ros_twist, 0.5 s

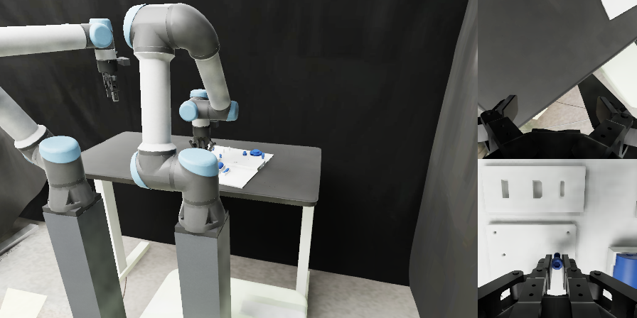R 424 -99 51, 1 0 -100, -19 -98 0, 11. L 330 253 326, 2 1 -100, -67 -74 -3, 85. Camera -807 -576 585, 90 22 -38, 24 -97 -1

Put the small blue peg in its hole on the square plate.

right_twist: {linear: {x: -0.001, y: 0.000, z: -0.012}, angular: {x: 0.00, y: 0.00, z: 0.00}}
right_gripper: {position: 0.000}
left_twist: {linear: {x: 0.000, y: 0.000, z: 0.000}, angular: {x: 0.00, y: 0.00, z: 0.00}}
left_gripper: {position: 0.085}
